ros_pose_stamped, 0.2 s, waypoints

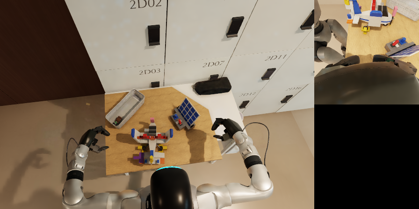R 285 -248 200, -1 77 -63, 100 3 2, 23, tips -29 68 130, -28 97 125, -56 43 54. L 282 252 194, 1 -77 -64, 100 1 1, 48, tips 9 55 131, 6 110 134, 43 42 58. Camera -32 39 1115, 47 -3 -88, -7 -100 0
right_pose: {position: {x: 0.2851, y: -0.2482, z: 0.2004}, orientation: {x: -0.628, y: -0.650, z: -0.303, w: 0.301}}
right_gripper: {position: 0.0227}
right_thumb: {thumb_x: -0.0289, thumb_y: 0.0684, thumb_z: 0.1297}
right_index: {index_x: -0.0278, index_y: 0.0974, index_z: 0.1251}
right_middle: {middle_x: -0.0561, middle_y: 0.0426, middle_z: 0.0536}
left_pose: {position: {x: 0.2825, y: 0.2524, z: 0.1944}, orientation: {x: 0.639, y: 0.642, z: -0.296, w: 0.303}}
left_gripper: {position: 0.0482}
left_thumb: {thumb_x: 0.0086, thumb_y: 0.0554, thumb_z: 0.1314}
left_index: {index_x: 0.0061, index_y: 0.1103, index_z: 0.1340}
left_middle: {middle_x: 0.0432, middle_y: 0.0415, middle_z: 0.0583}

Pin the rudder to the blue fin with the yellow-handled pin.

right_pose: {position: {x: 0.2833, y: -0.2568, z: 0.1963}, orientation: {x: -0.640, y: -0.640, z: -0.300, w: 0.300}}
right_gripper: {position: 0.0287}
right_thumb: {thumb_x: -0.0288, thumb_y: 0.0692, thumb_z: 0.1295}
right_index: {index_x: -0.0276, index_y: 0.0966, index_z: 0.1248}
left_pose: {position: {x: 0.2823, y: 0.2522, z: 0.1943}, orientation: {x: 0.639, y: 0.641, z: -0.297, w: 0.303}}
left_gripper: {position: 0.0543}
left_index: {index_x: 0.0060, index_y: 0.1101, index_z: 0.1340}
